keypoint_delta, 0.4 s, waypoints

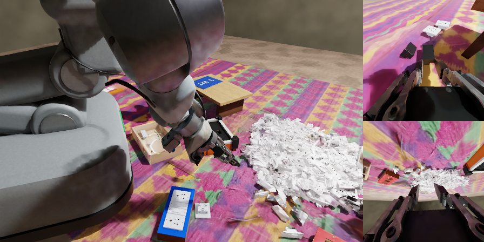R 168 492 584, 68 71 18, -25 0 97, 40. L -64 641 1347, 12 55 83, 99 0 -14, 28. Camera 663, 0 51 86, 100 0 0

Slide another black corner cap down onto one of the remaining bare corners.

R500500500502500495499500504 L508450485469520491525521482
